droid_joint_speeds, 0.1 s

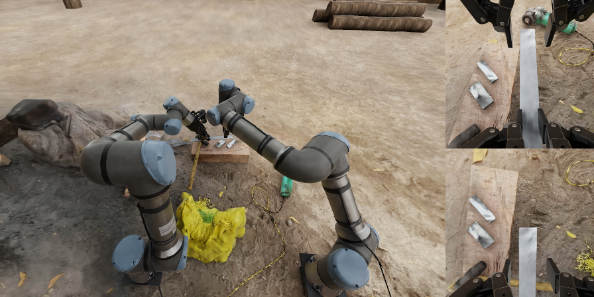R joints -44 -133 -47 -91 90 126, 638 73 359, -1 -1 -100, -99 -17 1, 48. L joints -84 -108 -97 -62 57 85, 621 174 332, 10 -54 -84, -99 -17 0, 22. Camera -123 54 1096, 66 3 -75, 6 -100 2

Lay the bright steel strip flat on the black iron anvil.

[-0.01, 0.01, 0.00, -0.01, 0.00, -0.01, 0.45, 0.00, -0.01, 0.01, 0.00, 0.00, 0.00, 1.00]
